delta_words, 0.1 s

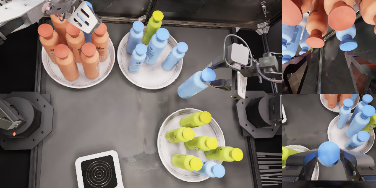R 307 582 211, -63 77 11, 16 -1 99, 43. L -56 586 381, 38 83 42, -73 -1 68, 65. Camera 846, 17 96 24, 99 -17 0

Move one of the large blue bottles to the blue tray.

R left 36 up 1 away 21 cw 2 tipleft 1 close 43 L tipaway 0 open 1
